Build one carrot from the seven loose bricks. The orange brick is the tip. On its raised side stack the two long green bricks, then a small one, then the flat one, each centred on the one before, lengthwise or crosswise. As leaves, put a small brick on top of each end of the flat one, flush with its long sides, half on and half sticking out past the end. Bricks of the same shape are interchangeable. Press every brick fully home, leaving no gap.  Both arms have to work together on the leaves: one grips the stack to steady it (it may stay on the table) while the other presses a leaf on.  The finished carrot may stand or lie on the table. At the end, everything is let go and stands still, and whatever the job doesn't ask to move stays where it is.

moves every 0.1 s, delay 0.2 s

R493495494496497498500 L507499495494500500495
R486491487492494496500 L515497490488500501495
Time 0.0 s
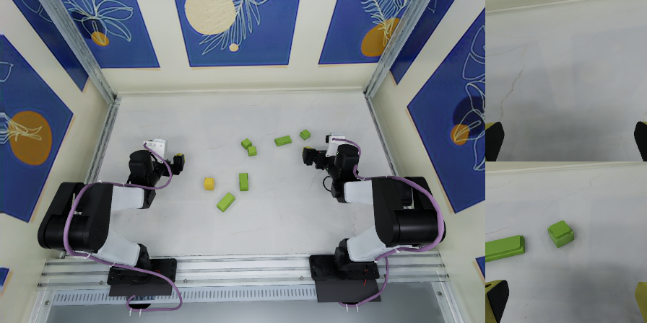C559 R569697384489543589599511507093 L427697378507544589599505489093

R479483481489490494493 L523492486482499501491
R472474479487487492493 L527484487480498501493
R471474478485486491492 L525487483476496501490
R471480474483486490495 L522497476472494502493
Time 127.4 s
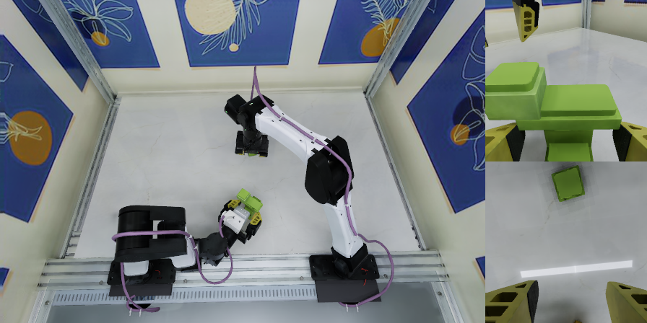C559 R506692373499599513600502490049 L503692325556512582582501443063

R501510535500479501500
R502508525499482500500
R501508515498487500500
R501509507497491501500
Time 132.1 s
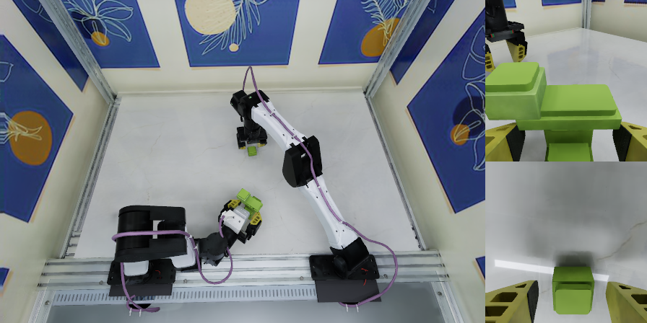C559 R506713393499600504599500517049 L503692325556512582582500443063

R503504492496500499500
R503503492496500499500
R502501493497500499500
R502501494497500499500
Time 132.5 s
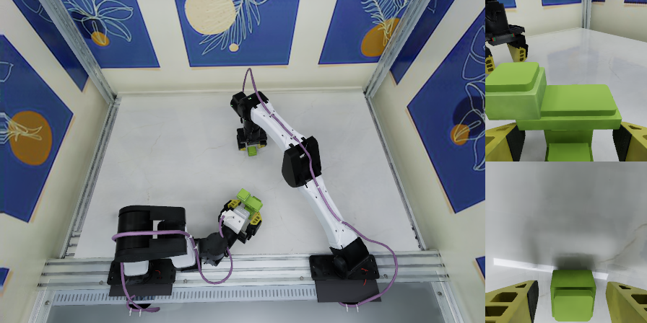C559 R506714392500600503599500517049 L503692325556512582582500443063

R502501494497500499500
R502501494497500499500
R502501493497500499500
R502500493497500499500
R502500494
R502500494
R502500494
R502500495
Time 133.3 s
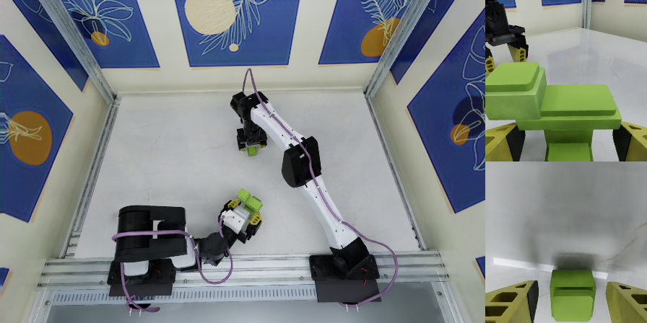C559 R507714392500600502599499517049 L503692325556512582582500443063

R502500495
R502500495
R502500495
R502500495
R502500495
R502500495
R502500495
R502500495
R502500495
R502500495
R502501495
R502500495
R502500494
R502500493
R502500493
R501498494
R499494497
R499493498
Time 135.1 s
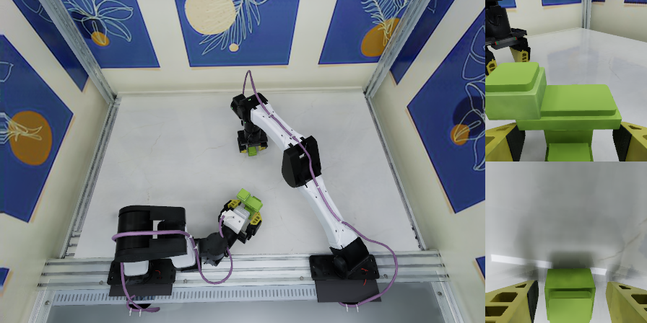C559 R507716391502600500599498517049 L503692325556512582582500443063

R498493498
R498493498
R498493498
R499493498
R499493498
R498493498
R498493498
R498493498
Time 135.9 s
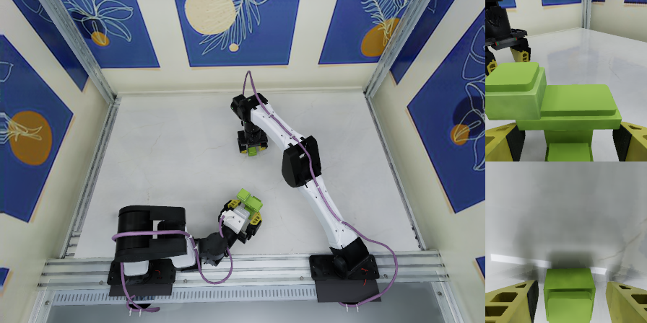C559 R508716390502600500599498517049 L503692325556512582582500443063

R498493498
R498493498
R499493498
R499493499
R499493498
R499493498
R499493498
R499493498
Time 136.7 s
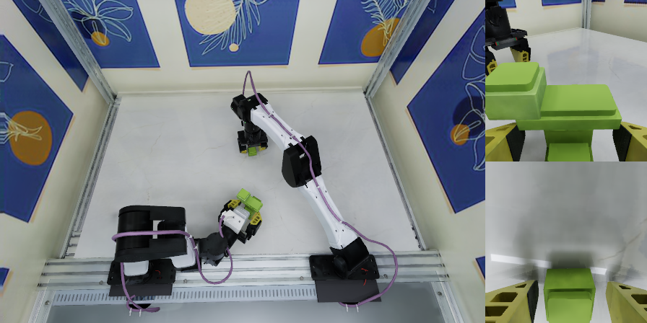C559 R508716390502600500599498517049 L503692325556512582582500443063

R499493498
R499493498
R499493499
R499493500
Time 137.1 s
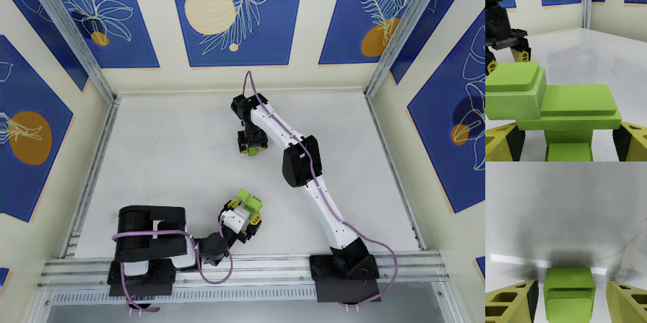C559 R508716390502600500599498517049 L503692325556512582582500443063

R499493500
R499491500
R498489500
R499489500
R499489501
R500493500
R500493500
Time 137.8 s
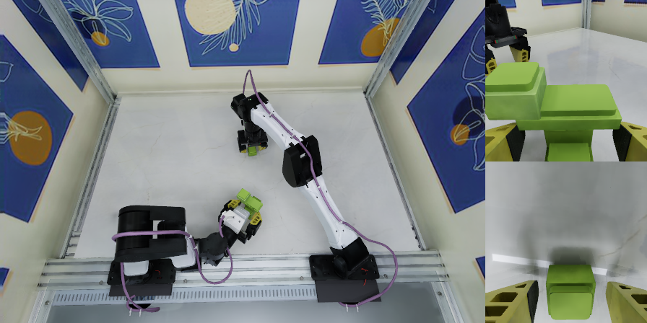C559 R507715390501600500599499517049 L503692325556512582582500443063

R500496499
R501497499
R501497499
R501497500
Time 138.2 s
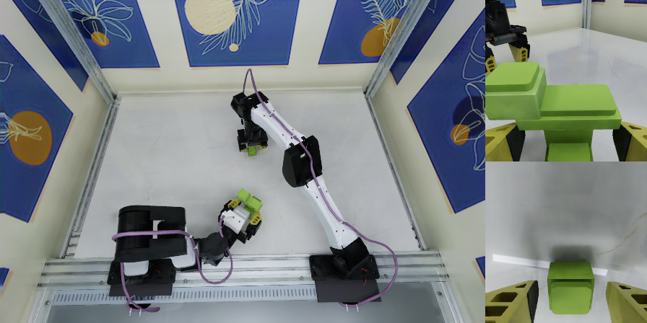C559 R507714390501600500599499517049 L503692325556512582582500443063

R500497499
R500497499
R500497499
R500497500
R500497500
R500497500
hold
R502502498
R501502498
R501502498
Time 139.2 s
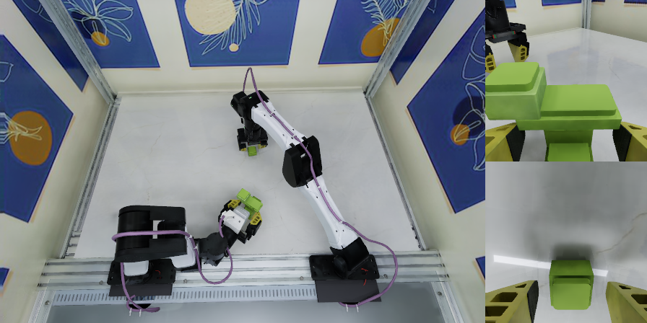C559 R507713391500600501599500517049 L503692325556512582582500443063

R501502498
R501502498
R501502498
R501502498
R501502498
R501502498
R501502498
R502503498
R502504498
R501504498499500499468
R499500501500500500468
R498498503501500501484
R499498503501500501488
R499499502501500500488
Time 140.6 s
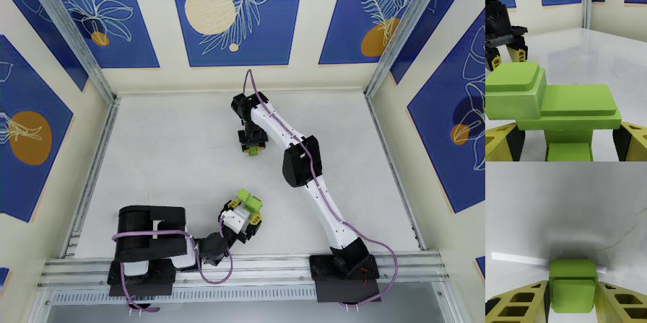C559 R508714390501600499599499517031 L503692325556512582582500443063

R499499501501500500488
R499499502
R500499502
R499499502
R499499502
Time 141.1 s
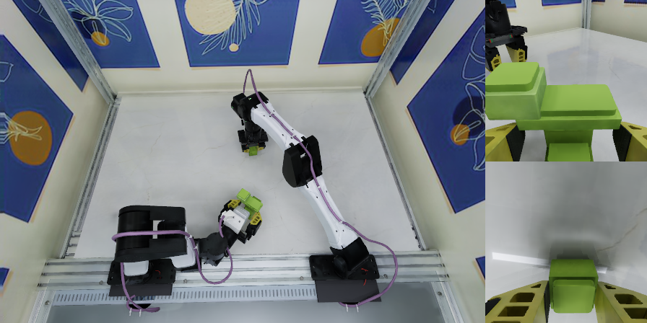C559 R508714390501600499599499517031 L503692325556512582582500443063

R499481502503500502490
R499462503506500504490
R499440503510504506490
R498421502513508509490
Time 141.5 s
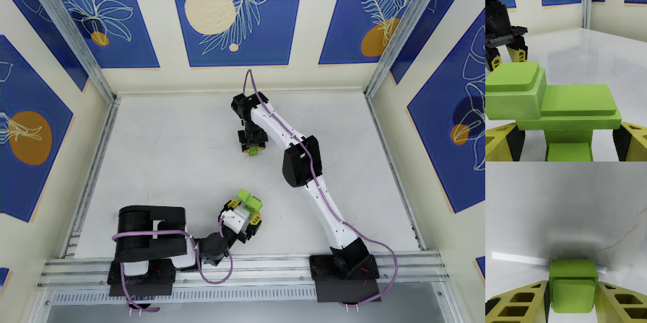C559 R508714390501600499599499517031 L503692325556512582582500443063

R501420485509515507490
R504431468504520505490
R507458454497521501490
R505477449493519499490
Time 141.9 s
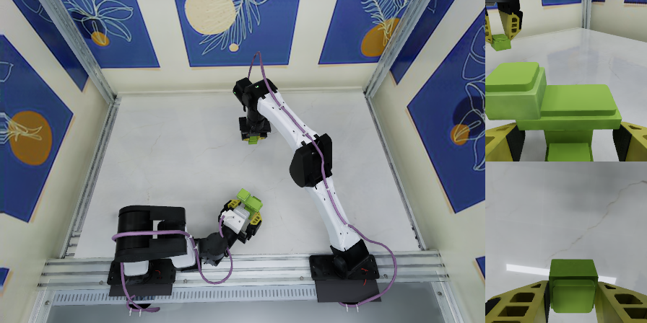C559 R508693389494599510599505510031 L503692325556512582582500443063

R502487451492518498490
R501492466495514498490
R502490466497514499490
R504487462498515500490
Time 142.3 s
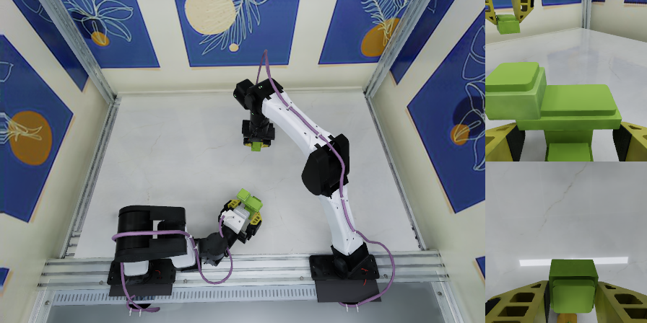C559 R510686374496600505600504493031 L503692325556512582582500443063

R504483457499516500490
R499482471502513502490
R497484472504514503490
R499489470503515503490
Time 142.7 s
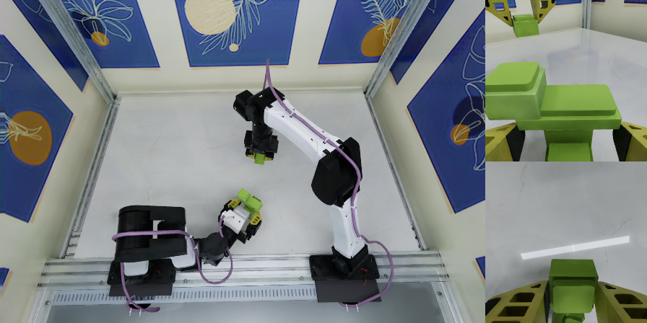C559 R513684361500600499598500481031 L503692325556512582582500443063

R501489462503516502490
R497487473504513503490
R497487473504514504490
R499489471503515503490
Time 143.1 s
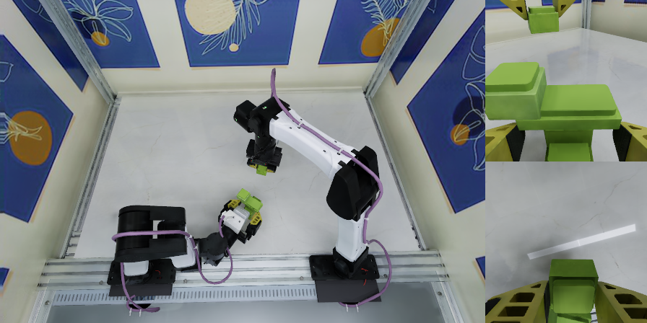C559 R514682350500600499596500470031 L503692325556512582582500443063

R502490462502517502490
R499489472502514503490
R500489471502514503490
R501492472502515502490
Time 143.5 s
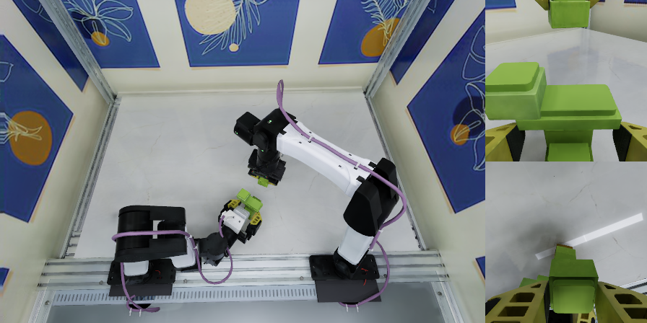C559 R515678338498600501591502459031 L503692325556512582582500443063

R501494468501514501490
R500493472501513501490
R500494482501511501490
R500502489501509499490
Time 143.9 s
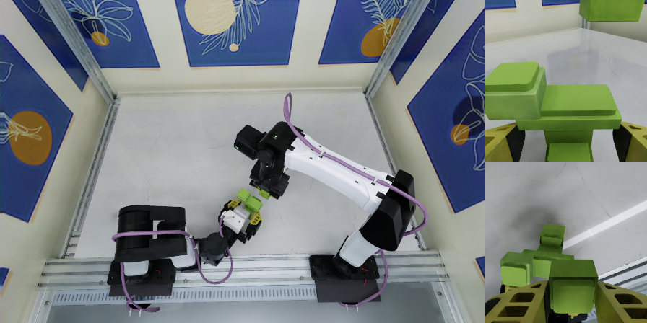C559 R516676327497600502586504449031 L503692325556512582582500443063

R499508494500506498490
R497510496500505498490
R496509499501503499490
R494508499501503499490
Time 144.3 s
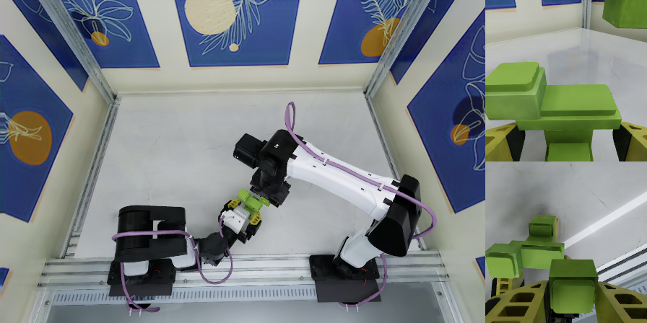C559 R516677323498600501582503443031 L503692325556512582582500443063

R495509499
R494509500
R495510500501502498490
R495507501
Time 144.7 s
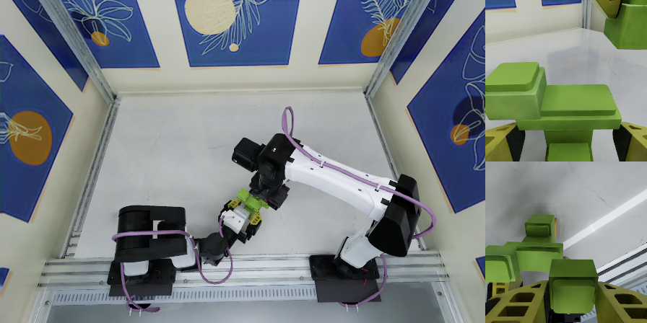C559 R516679322498600501581502441031 L503692325556512582582500443063

R496505501
R497505502
R498505502
R498505501
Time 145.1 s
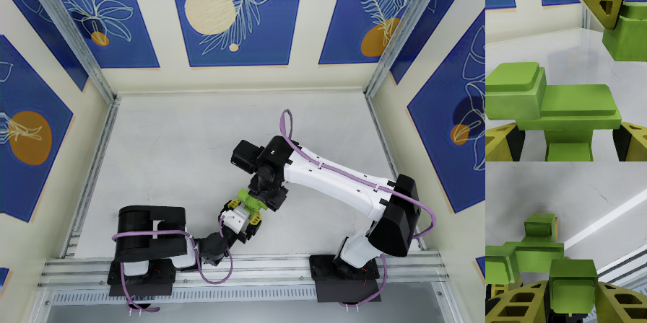C559 R515680322498600501581503441031 L503692325556512582582500443063

R498505501
R498505501
R498504502
R498504502
R499504502
R499504502
R499504502
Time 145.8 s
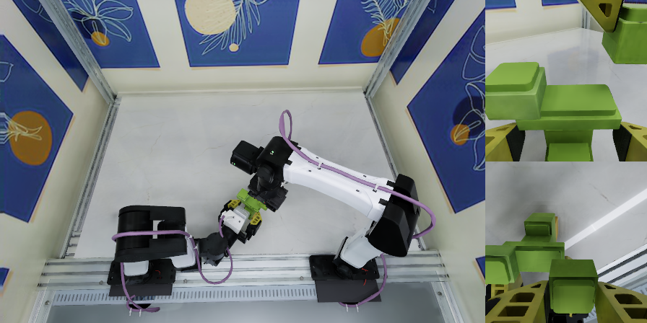C559 R515681321498600501580502440031 L503692325556512582582500443063

R499504502
R499504502
R499504502
R500503503
R500502503
R500500502
R500499502
hold
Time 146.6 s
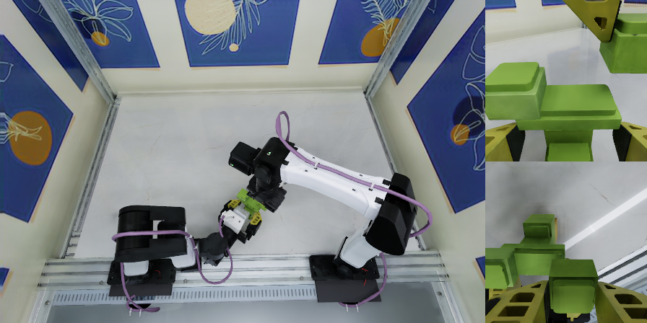C559 R514682321499600501580501440031 L503692325556512582582500443063

hold
hold
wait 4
R498503500500500501490
R496506499
